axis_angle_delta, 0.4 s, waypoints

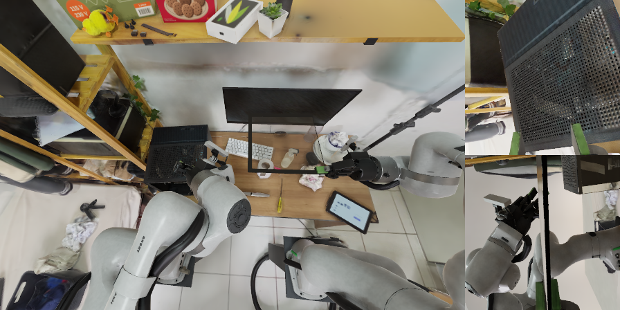R 286 -257 419, -8 100 -1, -1 -2 -100, 5. L 277 211 403, 52 61 -60, -2 -69 -72, 44. Camera 66 3 971, 43 7 -90, 8 -100 -4

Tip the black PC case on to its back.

right position: -0.2 -5.3 1.0; rotation: 0.32 -0.44 -0.84 2.0; gripper: 0.0
left position: -1.6 -1.1 -2.0; rotation: 1.00 -0.07 -0.06 8.8; gripper: 4.3
